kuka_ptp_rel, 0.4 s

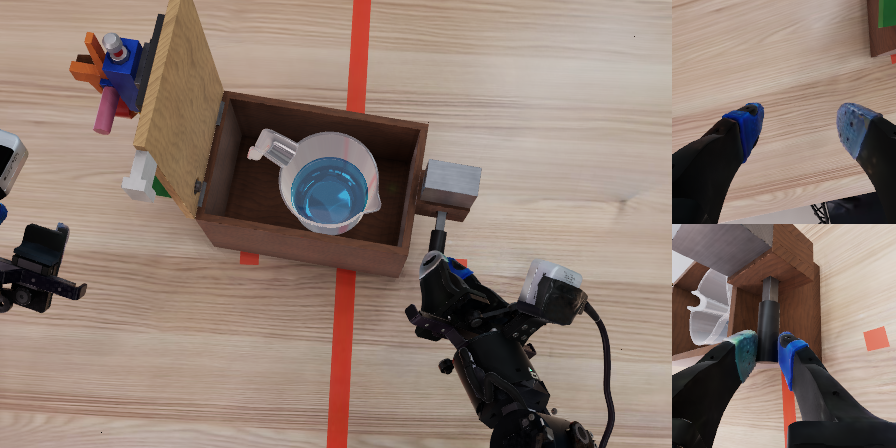R joints -21 13 -12 94 55 1 -10, 276 -83 106, 82 35 -45, -8 -71 -70, 13. L joints 11 -51 -8 111 -50 -4 67, 270 260 181, 48 -10 -87, -27 -96 -4, 48. Camera 128 1 819, 24 1 -97, 6 -100 0

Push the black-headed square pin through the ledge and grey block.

R: PTP_REL {A1 1.10, A2 -0.03, A3 -0.14, A4 -0.38, A5 0.16, A6 -0.52, A7 -0.48}
R: GRIP(0.0)
L: GRIP(49.2)
